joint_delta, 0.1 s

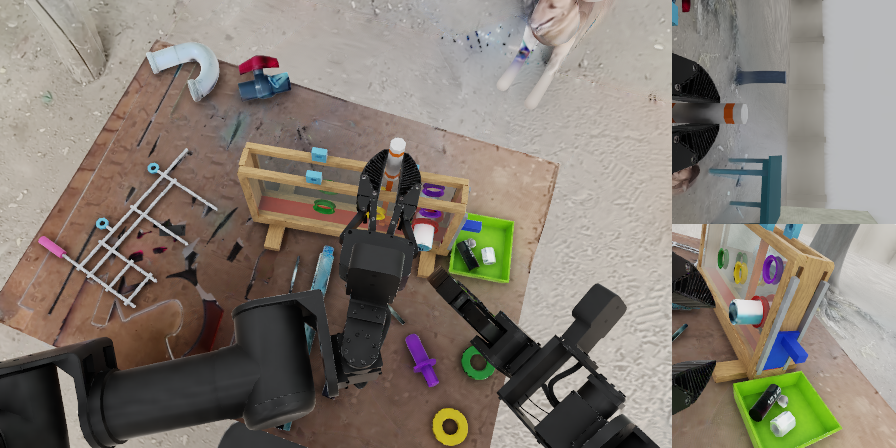R joints -18 -53 54 -111 -105 7 -12, 424 -52 92, 54 67 -50, 7 -63 -77, 47. L joints -13 22 -55 -112 20 9 68, 495 67 235, 98 18 -2, 18 -98 -1, 18. Camera 151 5 845, 37 15 -92, 37 -93 0

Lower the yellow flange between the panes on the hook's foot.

R500462510435514523408504 L519544516469514488493482
